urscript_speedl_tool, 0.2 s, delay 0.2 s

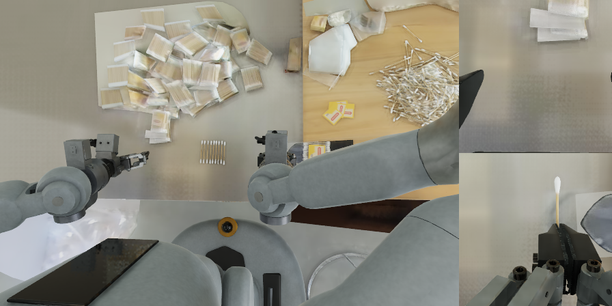R -1 805 188, 3 90 44, 100 0 -7, 4. L -412 776 197, 2 88 48, 100 -1 -3, 97. Camera 850, -16 96 23, 99 17 0

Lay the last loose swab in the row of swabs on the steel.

speedl(in_tool([-0.015, -0.134, 0.034, 0.00, 0.00, -0.01]), a=5) # right
rq_move(255) # right
speedl(in_tool([0.004, -0.090, -0.014, -0.03, 0.06, 0.03]), a=5) # left
rq_move(0) # left
